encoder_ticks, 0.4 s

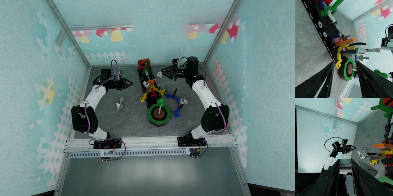R joints 8 90 77 -10 -64 56, 385 -98 324, 28 95 -17, 17 -22 -96, 25. L joints -7 92 72 -30 50 -23, 378 132 201, 31 -81 -49, -21 -56 80, 50. Camera -148 6 953, 48 0 -88, -2 -100 -1
2139,3072,2928,1938,1319,2689,25,1973,3098,2864,1703,2620,1787,50

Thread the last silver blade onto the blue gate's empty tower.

2155,3079,2753,2208,1313,2683,0,1956,3018,2795,1640,2444,1912,57
